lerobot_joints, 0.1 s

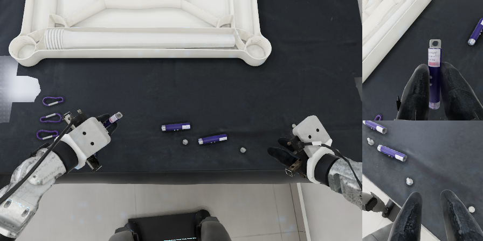R joints -28 -102 54 -12 84 -1 20, 251 -230 69, 53 45 -72, 54 -83 -13, 19. L joints -33 60 -24 -19 -30 28 -21, 324 96 102, 60 -59 -54, -80 -51 -32, 12. Camera 149 -8 719, 26 -5 -96, -11 -99 3
{"right_j1.pos": -28.1, "right_j2.pos": -102.2, "right_j3.pos": 53.8, "right_j4.pos": -11.9, "right_j5.pos": 83.8, "right_j6.pos": -0.6, "right_j7.pos": 19.7, "right_grip.pos": 24, "left_j1.pos": -33.4, "left_j2.pos": 59.8, "left_j3.pos": -23.9, "left_j4.pos": -18.8, "left_j5.pos": -30.1, "left_j6.pos": 27.8, "left_j7.pos": -20.9, "left_grip.pos": 15}

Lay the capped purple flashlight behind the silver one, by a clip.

{"right_j1.pos": -29.5, "right_j2.pos": -100.7, "right_j3.pos": 53.3, "right_j4.pos": -6.7, "right_j5.pos": 80.9, "right_j6.pos": 1.9, "right_j7.pos": 21.5, "right_grip.pos": 25, "left_j1.pos": -33.3, "left_j2.pos": 59.6, "left_j3.pos": -22.9, "left_j4.pos": -20.3, "left_j5.pos": -31.9, "left_j6.pos": 31.7, "left_j7.pos": -18.3, "left_grip.pos": 0}
